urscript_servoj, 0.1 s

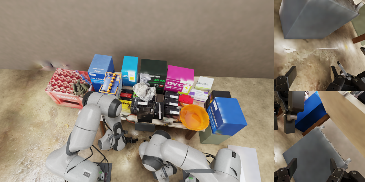R joints 67 89 5 -115 -133 70 141, 314 -19 146, 92 40 -1, 25 -58 78, 71. L joints -17 64 -4 -133 -146 120 142, 314 93 122, 34 -67 -65, -30 -74 61, 72. Camera -87 36 1490, 55 4 -83, 6 -100 -1
servoj([1.1642, 1.5447, 0.0943, -2.0077, -2.3212, 1.2283, 2.4643]) # right
rq_move(51) # right
servoj([-0.3013, 1.1157, -0.0649, -2.3231, -2.5405, 2.0965, 2.4827]) # left
rq_move(48) # left

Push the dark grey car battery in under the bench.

servoj([1.1608, 1.5443, 0.1239, -2.0267, -2.2684, 1.1747, 2.4737]) # right
rq_move(23) # right
servoj([-0.2777, 1.0527, -0.0722, -2.4030, -2.5486, 2.0663, 2.4857]) # left
rq_move(23) # left
